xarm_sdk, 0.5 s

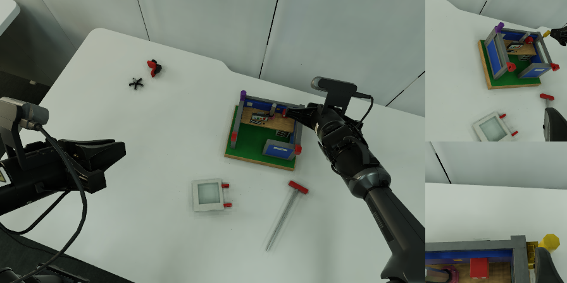R 564 -139 149, 72 8 -69, 9 -100 -2, 23. L 262 188 359, 72 -41 -56, -14 -87 46, 17. Camera 164 -1 733, 38 13 -92, 31 -95 0
right.set_servo_cartesian([564.0, -138.6, 148.9, -178.1, -46.5, 3.6])
right.set_gripper_position(196)
left.set_servo_cartesian([262.3, 188.4, 359.0, 140.3, -43.4, 20.4])
left.set_gripper_position(141)

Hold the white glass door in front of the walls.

right.set_servo_cartesian([551.0, -114.4, 146.2, -177.5, -44.7, 4.6])
right.set_gripper_position(552)
left.set_servo_cartesian([262.3, 188.3, 358.9, 140.3, -43.3, 20.3])
left.set_gripper_position(142)
